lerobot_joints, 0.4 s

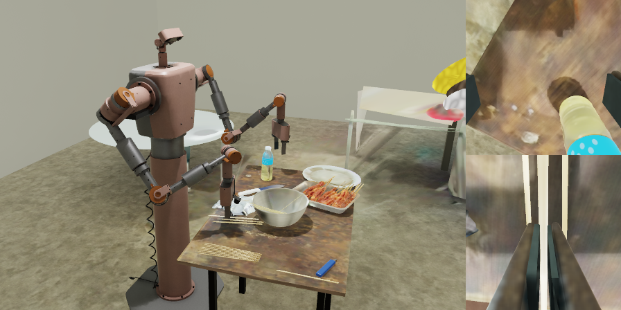R joints 132 -81 -129 -88 34 115 32, 375 -179 32, 0 0 -100, 19 -98 0, 4. L joints -115 -99 90 -107 14 132 -36, 450 426 139, 0 4 -100, 66 -75 -3, 78. Camera 947 -1676 890, -32 88 -34, 94 34 0
{"right_j1.pos": 131.6, "right_j2.pos": -81.3, "right_j3.pos": -129.3, "right_j4.pos": -88.1, "right_j5.pos": 33.8, "right_j6.pos": 114.6, "right_j7.pos": 31.9, "right_grip.pos": 5, "left_j1.pos": -115.3, "left_j2.pos": -99.3, "left_j3.pos": 90.4, "left_j4.pos": -107.2, "left_j5.pos": 14.0, "left_j6.pos": 131.8, "left_j7.pos": -36.1, "left_grip.pos": 100}

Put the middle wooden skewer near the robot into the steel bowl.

{"right_j1.pos": 130.9, "right_j2.pos": -80.7, "right_j3.pos": -129.2, "right_j4.pos": -91.6, "right_j5.pos": 33.6, "right_j6.pos": 116.3, "right_j7.pos": 33.1, "right_grip.pos": 2, "left_j1.pos": -115.3, "left_j2.pos": -99.3, "left_j3.pos": 90.4, "left_j4.pos": -107.2, "left_j5.pos": 14.0, "left_j6.pos": 131.8, "left_j7.pos": -36.1, "left_grip.pos": 100}
